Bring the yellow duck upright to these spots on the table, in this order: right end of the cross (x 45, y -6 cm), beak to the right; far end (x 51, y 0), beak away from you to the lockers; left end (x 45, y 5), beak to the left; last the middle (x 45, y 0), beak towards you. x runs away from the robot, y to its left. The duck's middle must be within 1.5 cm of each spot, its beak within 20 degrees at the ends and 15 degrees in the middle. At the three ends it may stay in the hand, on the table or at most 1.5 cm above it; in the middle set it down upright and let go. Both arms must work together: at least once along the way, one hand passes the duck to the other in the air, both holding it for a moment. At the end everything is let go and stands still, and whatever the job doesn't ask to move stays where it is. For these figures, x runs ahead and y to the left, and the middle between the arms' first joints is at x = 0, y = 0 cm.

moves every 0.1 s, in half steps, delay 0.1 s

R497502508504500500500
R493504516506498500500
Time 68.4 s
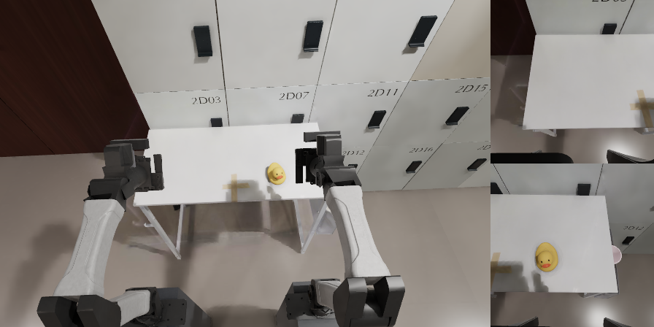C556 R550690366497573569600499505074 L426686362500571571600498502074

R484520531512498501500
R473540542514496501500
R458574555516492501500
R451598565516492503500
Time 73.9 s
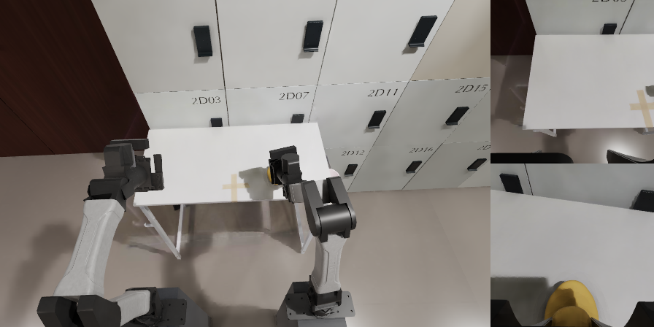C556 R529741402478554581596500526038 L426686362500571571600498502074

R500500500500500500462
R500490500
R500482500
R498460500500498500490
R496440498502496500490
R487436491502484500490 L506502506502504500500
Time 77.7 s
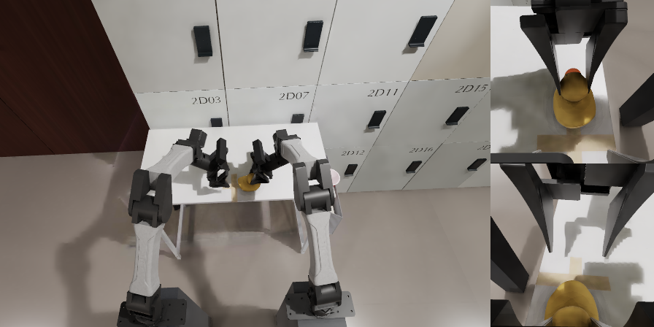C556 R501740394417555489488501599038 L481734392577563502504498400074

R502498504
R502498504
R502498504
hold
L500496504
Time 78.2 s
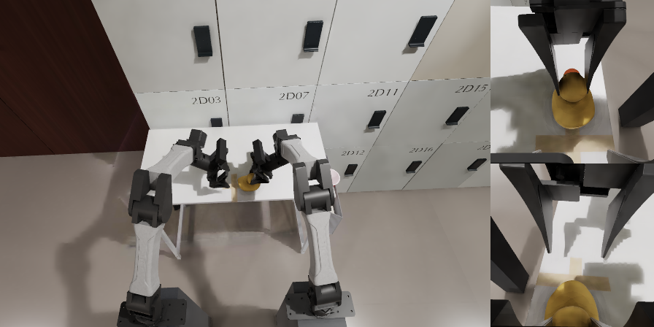C556 R501739394417555489487501599038 L481735391578563501504497400074

L500492506
L499492508
L499492508
R498490506502502500490 L500492506
R493480508504504500490 L500492506
R490454505506508502490 L500492506
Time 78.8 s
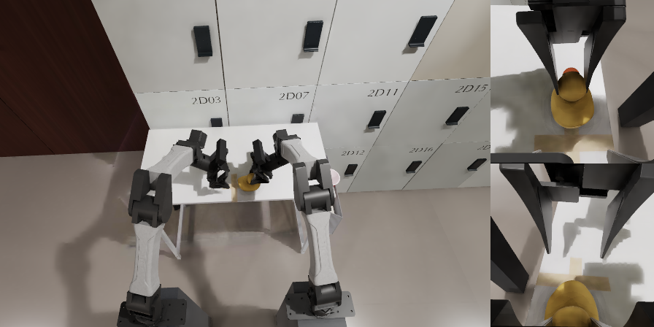C556 R501739394417555489487500599038 L481735391578563501504497400074

R486428505508514503490 L500494504
R484412501508514503490 L506492504
R482398503512512503490 L514490505
R485412511514508501490 L528488504
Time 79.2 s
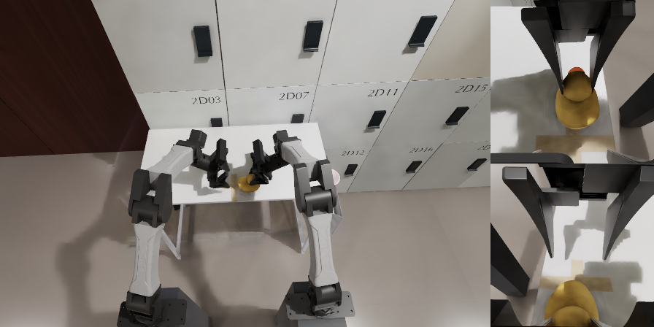C556 R501737392416554492492502600038 L481735392578563501504498400074

R491436511512506501490 L544484505
R495456508508506501490 L552482508
R498464506506504498490 L551482512
R498464506506504498490 L545484519
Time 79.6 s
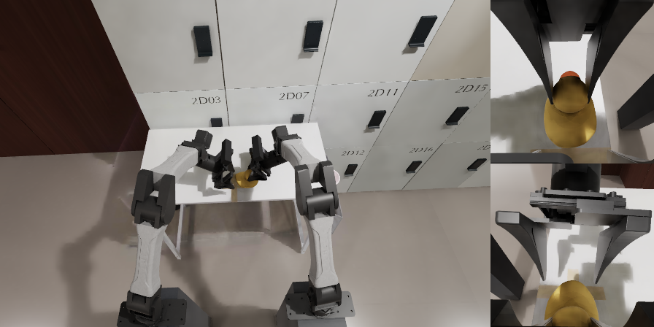C556 R499732393416554495493499600038 L487734390578562499501497400074

R498462506508504499490 L537490521502494502500
R498464506508502499490 L529498520500494504500
R498470506508502499490 L525504518500494506500
R500484506 L519510515498494506500
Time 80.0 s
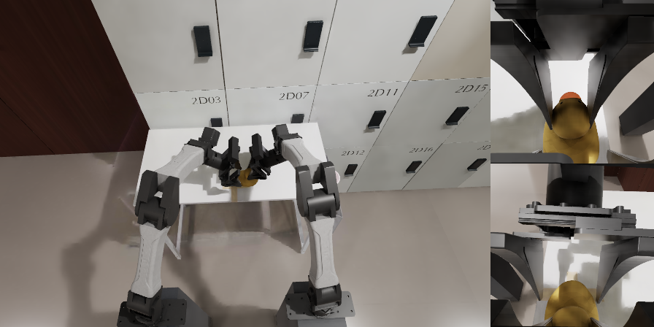C556 R499728393416554497495498600038 L493730391579561500501499400074

L511520513498494506500
R502508502 L505524510495494508500
R502508502 L501526510495494508500
R500508500 L501526510495494508500
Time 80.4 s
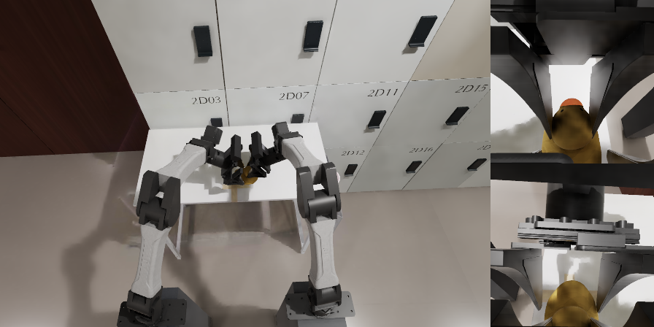C556 R499726394416554498495496600038 L495729392579561501501500400074

R500508500 L501526510495494508500
R500506500 L501526510495494508500
R500506500 L499524508496496506500
R500506498 L498518504
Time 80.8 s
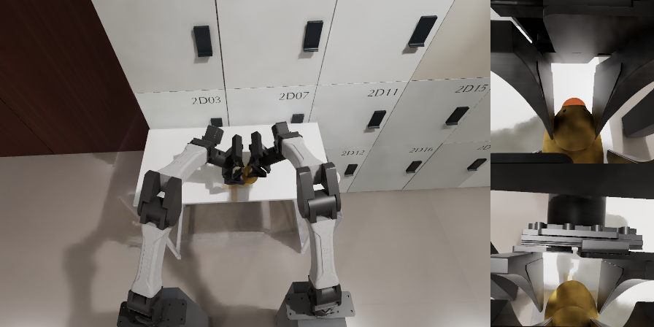C556 R499726394416554498495495600038 L496730393578562502503499400074

R500506498 L498508502
R500506498
R500506498 L500496500
R500506498
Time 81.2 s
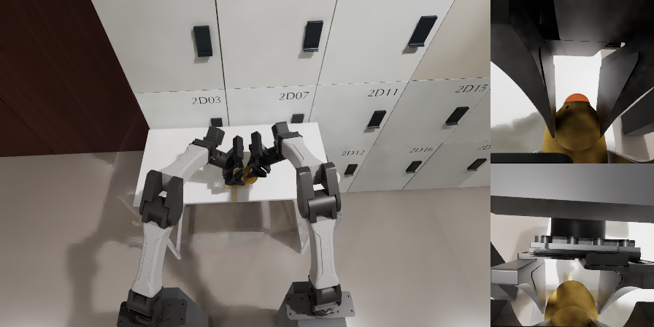C556 R499726394416554498495495600038 L496732393577563502504498400074

R500506498
R500506498
R500506498 L498500498500500500460
R500506498 L498500498500500500460
R500506498 L498500496500500500460
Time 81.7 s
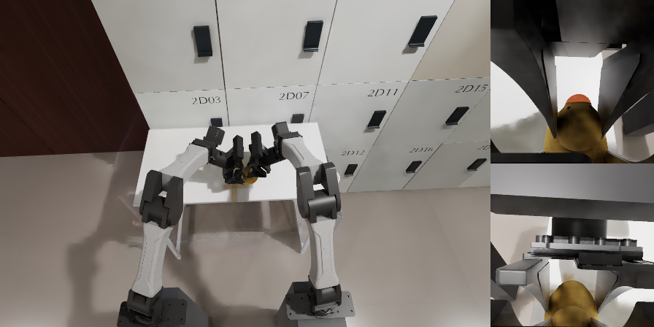C556 R499727394416554498495495600037 L496732394577563502504499400062

R500504500 L500500496498502500460
R500504500 L500500496500502500460
R500504500 L500500496500502500460
R500504500 L498500496
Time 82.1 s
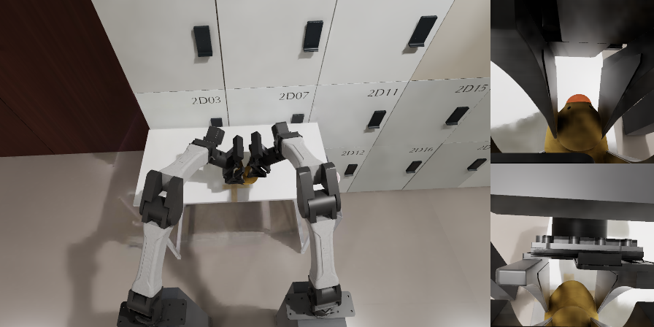C556 R499727394416554498495495600037 L495732394577563502504499400061

R500504500 L498500496
R500504500 L500500496
R500504500 L500500496
R500504500 L500500496
R500504500 L500500496
R500504500 L500498496
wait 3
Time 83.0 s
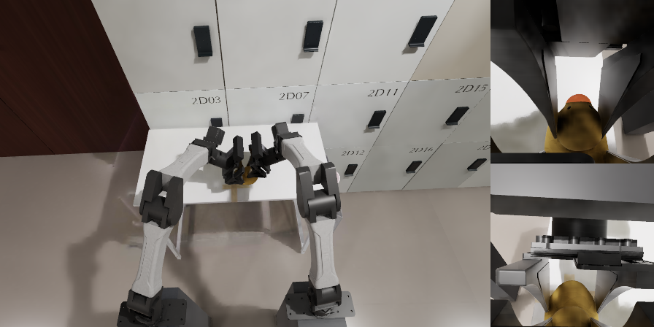C556 R499727394416554498495496600037 L495733393577564502504498400061

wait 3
R502502500500500500537
R502502500500500500537
R502502500500500500535
R502500500500500500515
R502492500 L498498502
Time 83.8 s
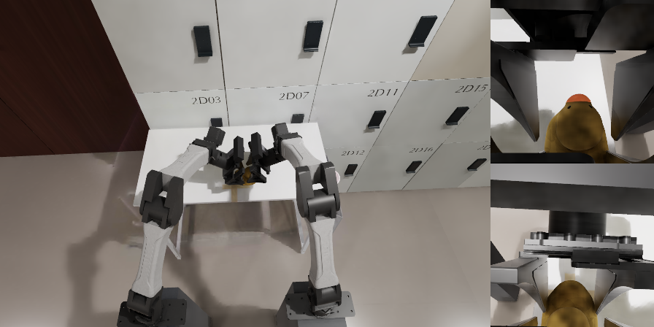C556 R499728394416554497495497600075 L496733393577564501502499400061

R502490500 L498498504
R500490500
R500490500
R508488497500500500500 L496498502
R517486493498500500500 L494500502
R539472487496498498500 L488500499
R561460484 L482498499
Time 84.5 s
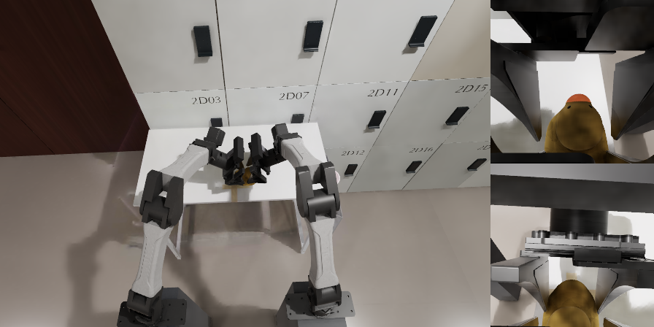C556 R499728393416554496494498600074 L496733392577564501502498400061

R594442503504506500500 L479488521508496497490
R613434514510512501500 L475476542517492493490
R614430510510532501500 L477462565525478492490
R602424501510550501500 L485454577529464490490
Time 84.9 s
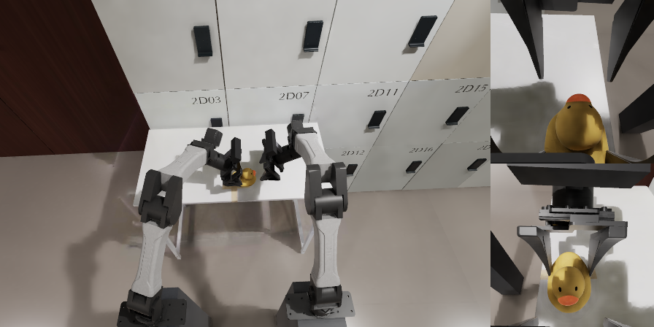C556 R514725395417555501500498600074 L493735393577563502505497400061

R583426486506564498500 L489446571525444490490
R573432493506576498500 L489434575523426490490
R568448503506580498500 L480440563515406493490
R572462503502582498500 L478448551506394494490
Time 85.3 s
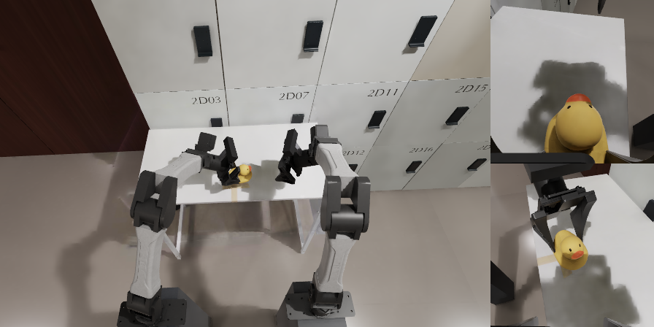C556 R528718388422557524529500596074 L489735397576562522528499404061

R578472501502574498500 L479462537502386496490
R579476495502564498500 L480474531500382498490
R564478496504546500500 L472482528500378500490
R550478495506530500500 L464486528500376502490
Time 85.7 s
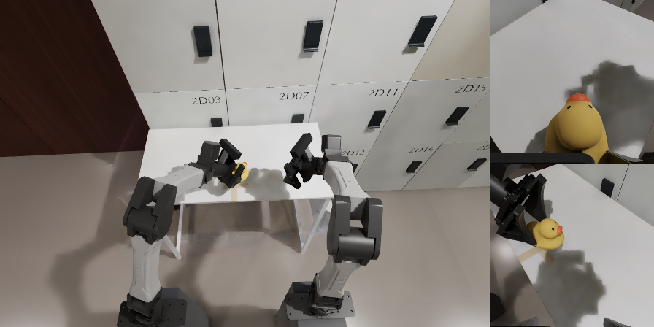C556 R539716385435561546558501581074 L488736396556567549569496428061

R530480500506518500500 L462484529504380504490
R514484499506510500500 L464480530508384505490
R504484498506506502500 L475482538514400501490
R502484498508506503500 L487488549516414499490
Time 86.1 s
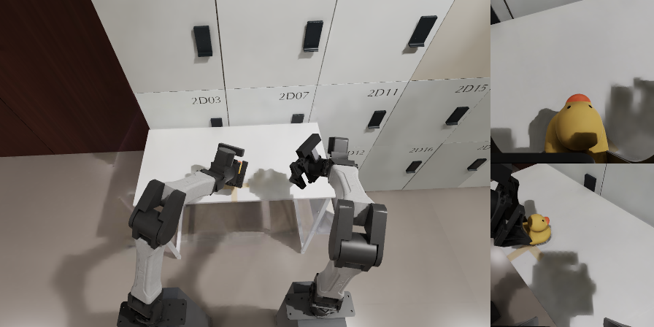C556 R543716385439561551565501576074 L486738397523570567595499469061

R502484498508506503500 L498502558518434495490
R502482498506506502500 L502526556518450495490
R504480502506504500500 L497544536512466499490
R504486504506502500500 L498544530510478499490
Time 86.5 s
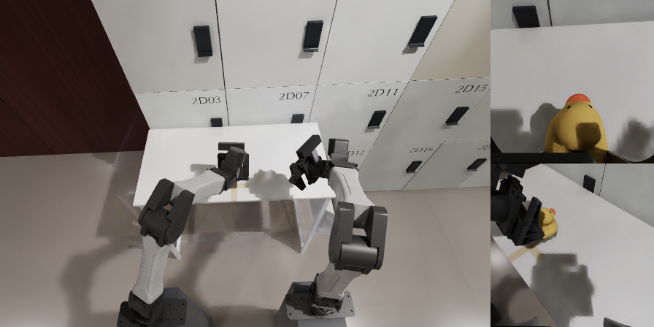C556 R543715384439560552566501575074 L487738402504566575600498496061

R504494502 L502522530512484499490
L506504530514488497490
R500504498 L502502524510490501490
R498504496 L497508514506490502490
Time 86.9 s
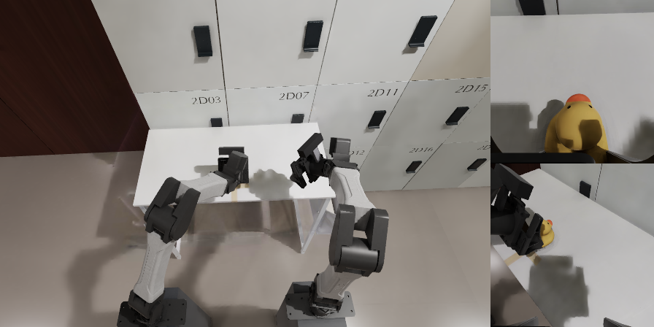C556 R544713385440558555567499575074 L487744403501566575600498500061

R498504496 L495510512504490504490
R498504496 L497510512504490504490
L497510512504492504490
L497510512504492504490
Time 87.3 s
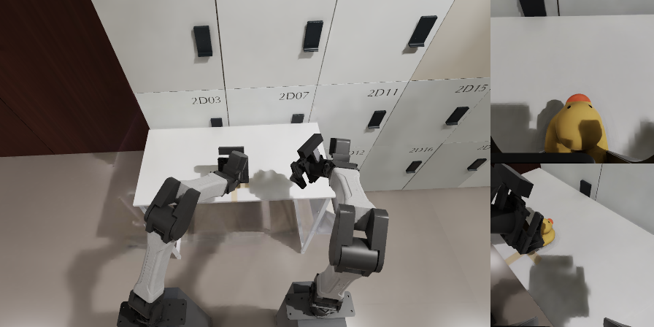C556 R544714385440559554567499575074 L487743403501566575600498501061

L497510512504492504490
L497510512504492504490
L499506512504492502490
L501498510504496500490
L503492508
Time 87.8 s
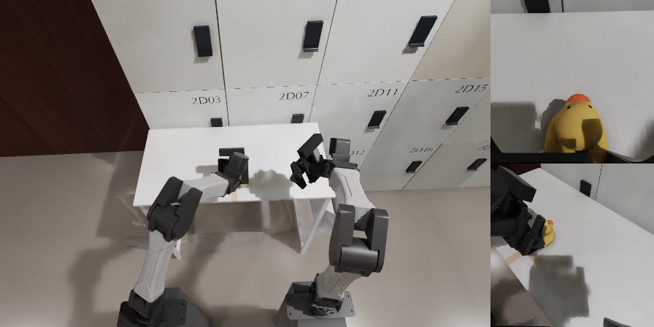C556 R544714385440559554567499575074 L486746404497566575600500503061

L502494506
L502496504
L502496504
hold
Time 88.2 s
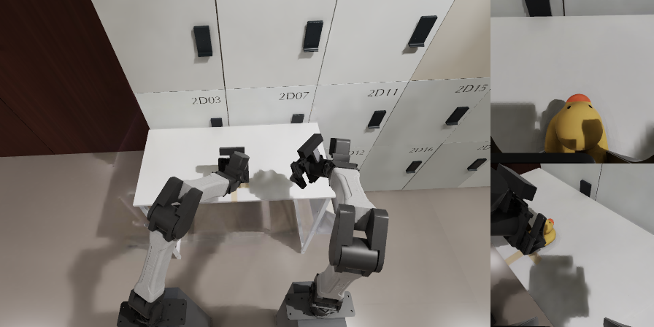C556 R544714385440559554567499575074 L486745404497565576600500504061

hold
L502492502
L502484502
L498468500500498500490
L494454496500496500490
L483456481496484502490
L472460468494472504490
L456470441489452507490
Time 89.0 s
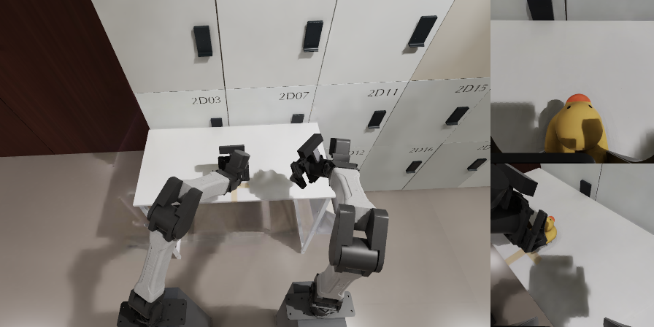C556 R544714385440559554567499575074 L486744405494565576600500508061

L445474422487438509490
L432470405489422513490
L423464394491410515490
L432454411501408510490
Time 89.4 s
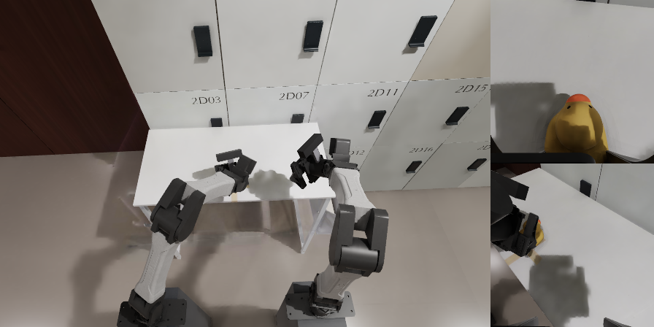C556 R544714385440559554567499575074 L481745396471569567593505536061

L441454428507412509490
L455476453510424505490
L464500465506436502490
L474524474502456502490
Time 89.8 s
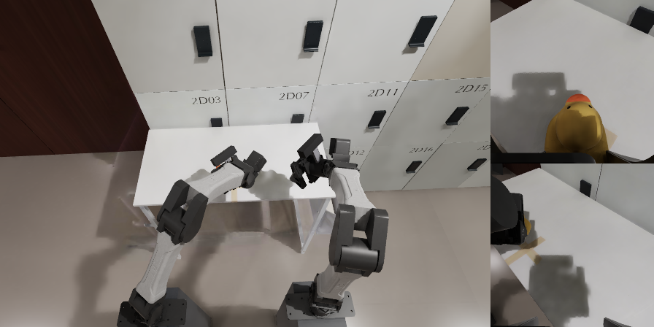C556 R544714385440559554567499575074 L479736393449565556572497570061

L481532483502470502490
L485534483500484504490
L487536485498490504490
L487530483496496506490
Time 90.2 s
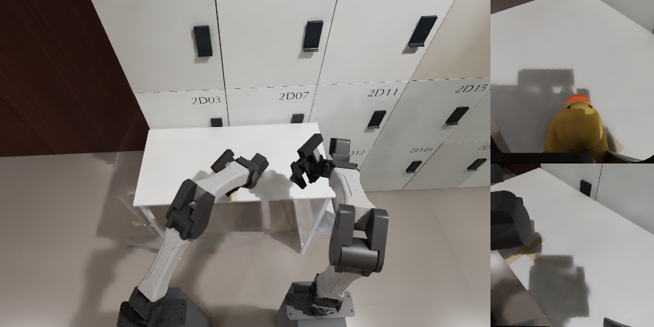C556 R544714385440559554567499575074 L478740393442564550560492580061

L487528483494498506490
L487528485494498506490
L489528485494500506490
L489528485494500506490
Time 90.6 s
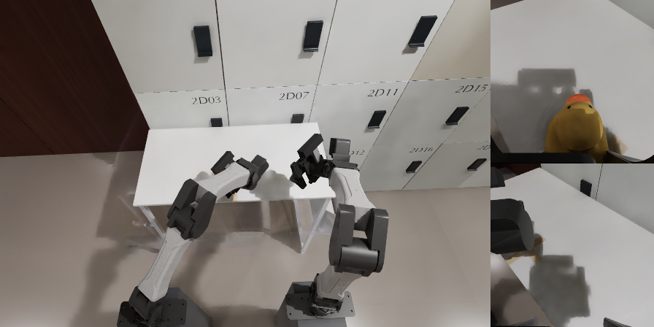C556 R544714384440559554567499575074 L478743392441564549559492580061

L489524485496500506490
L489520485496500506490
L487520483494500506490
L487520483493500508490
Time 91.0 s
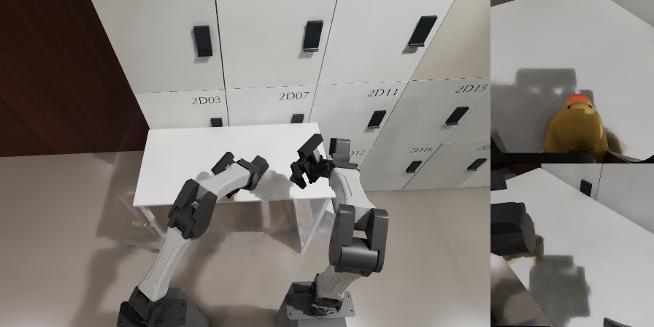C556 R544714384440559554566500575074 L478744393441564550559491580061

L485520481493500508490
L485520481493500508490
L487518483494500506490
L493510489496500504490
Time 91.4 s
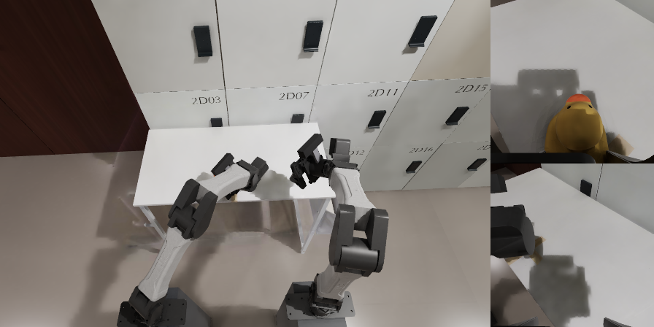C556 R544714384440559554566500575074 L477745392440564549559494581061

L496504494
hold
hold
hold
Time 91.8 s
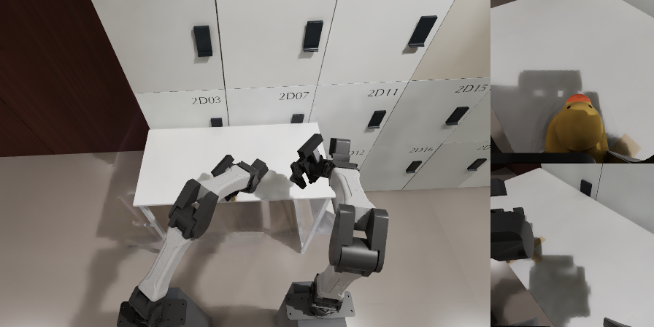C556 R544714384440559554566500575074 L476746391440563548559495581061

hold
hold
L498498498498500500515
L500498498498500500515
L498500498498500500514
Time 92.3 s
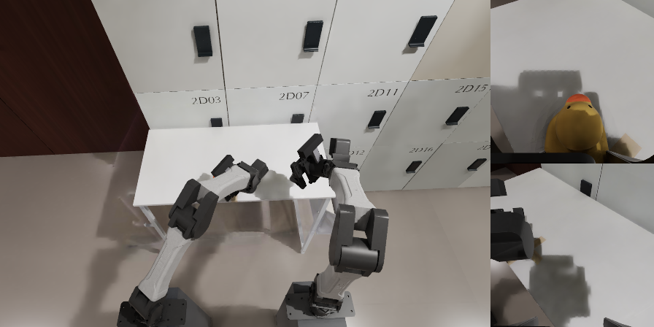C556 R544714384440559554566500575074 L476746391439563548559495581068

L498498498
L500498498
hold
hold
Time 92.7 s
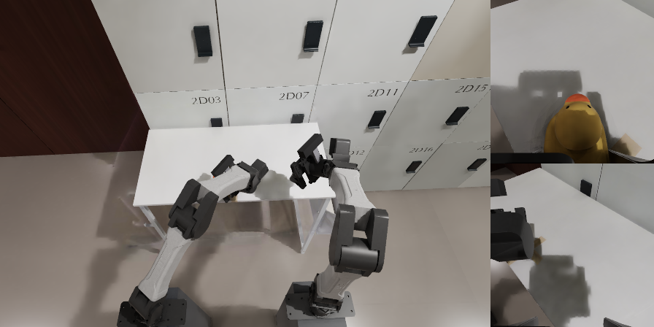C556 R544714384440559554566500575074 L476746391439563548559495581074

hold
L504498496
L511498493498504500500
L525498486500506500500
L540498477500510500500
L542490475500510500500
L536482474500510500500
L521454487
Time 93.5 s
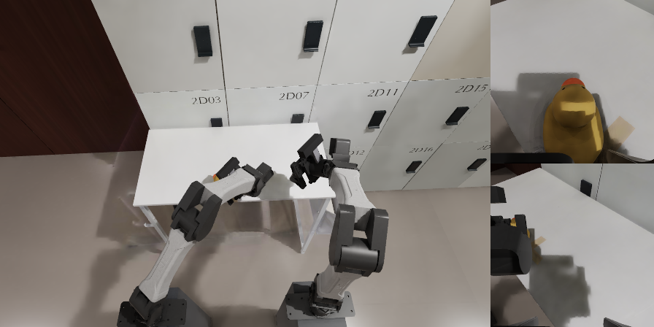C556 R544714384440559554566500575074 L481746388441563551563496578074

L510428501504502496500
L528384536515506487500
L555344570530514476500
L568314595538534473500
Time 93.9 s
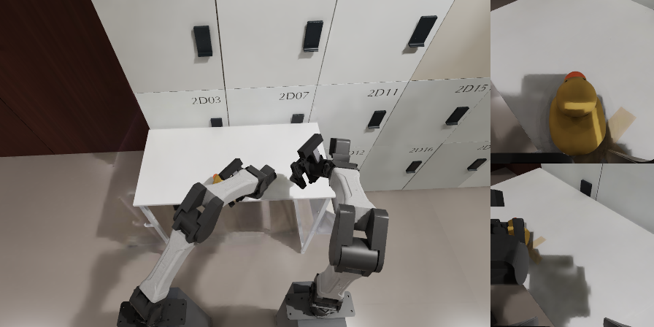C556 R544714384440559554566500575074 L483744386441563551565499576074

L565304601540552477500
L540334581533576490500
L516374559524594506500
L480432529509610521500
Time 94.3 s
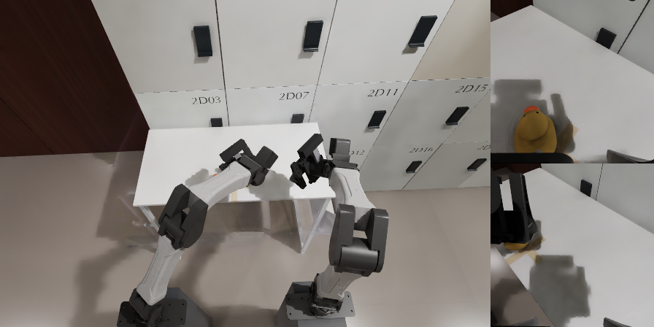C556 R544714384440559554566500575074 L490722395461560570581486557074

L469460518502622528500
L469472510500632526500
L479468507503638520500
L490466501503642510500
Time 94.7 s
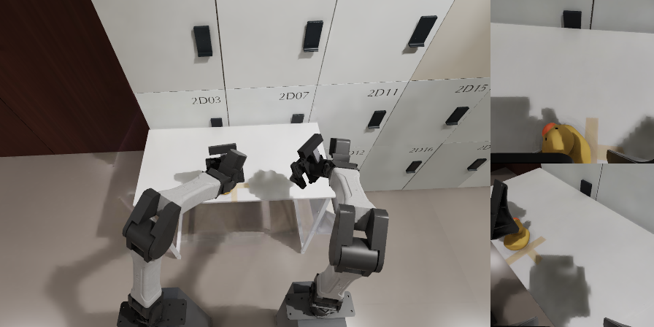C556 R544714384440559554566500575074 L478726391491567574599502510074

L494468494504642506500
L493476479500644500500
L491482463496642498500
L488484441488642493500
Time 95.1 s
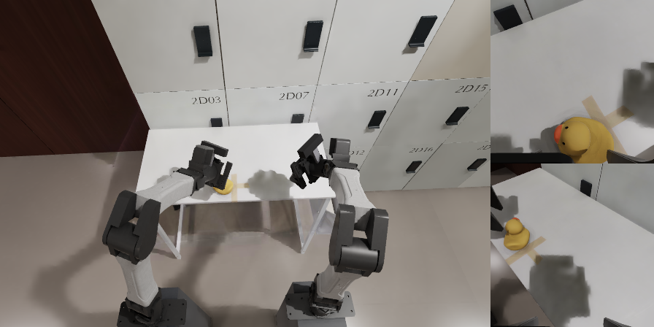C556 R544714384440559554566500575074 L470728389531574560587503452074

L487482429483640491500
L495470454489634485500
L498476466493626483500
L503488488501608486500
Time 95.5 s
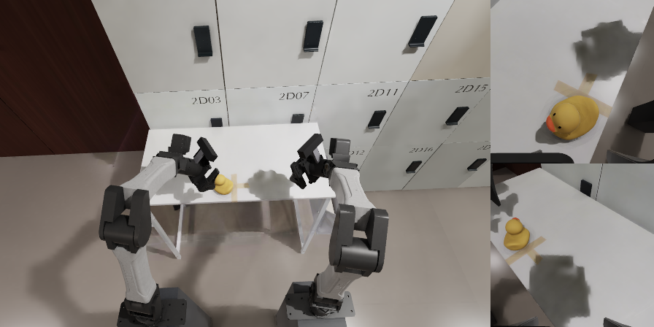C556 R544714384440559554566500575074 L464725385560576526544496410074

L507492509509592487500
L512492535521568489500
L512488557529548490500
L509486541523530492500
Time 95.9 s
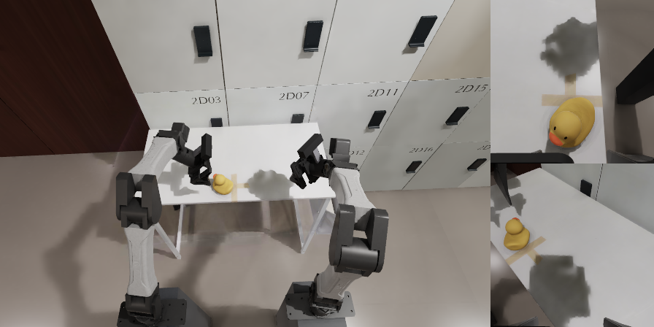C556 R544714384440559554566500575074 L464726390568573502504499400074

L504486524515518493500
L501488508509510493500
L500490506504506494500
L499492510506504494500
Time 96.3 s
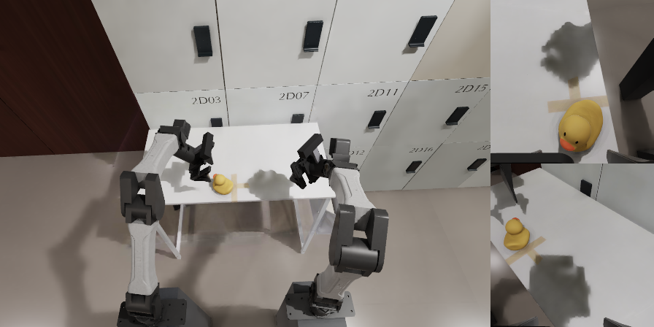C556 R544714384440559554566500575074 L465725393569572500495504400074

L499492512506502494500
L499492512506502494500
L501494510504502496500
L501496508
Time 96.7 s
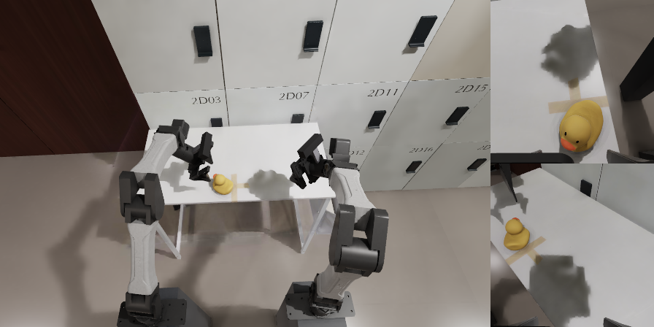C556 R544714384440559554566500575074 L465725394571571500494506400074

hold
hold
hold
hold
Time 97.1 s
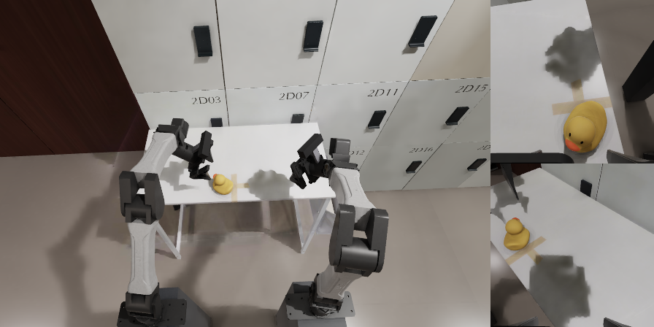C556 R544714384440559554566500575074 L465724395571570500493507400074

L506508498
L510514497498502502500
L524534494494506502500
L535554492490508501500
L547564491488512503500
L553564490490514503500
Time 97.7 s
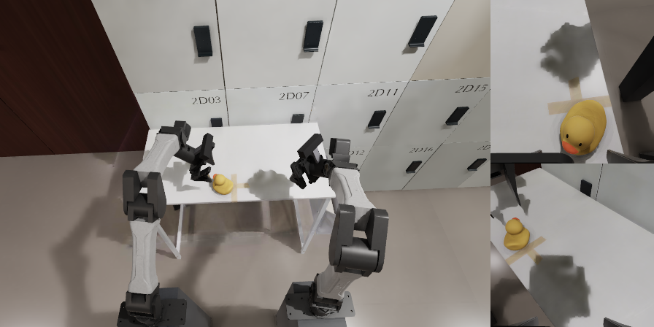C556 R544714384440559554566500575074 L466730394571570496492503400074

L545542493494512502500
L532524494498508502500
L518510499
L512502503
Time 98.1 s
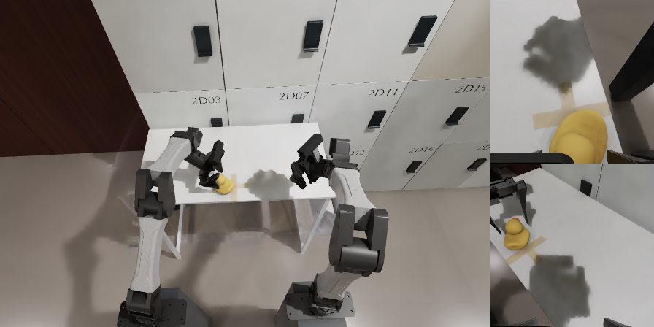C556 R544714384440559554566500575074 L472738392570571489487497401074

L510502503
L510502503
L510502503
L510502503
L510502503
L510502503
L506502504
L502502506
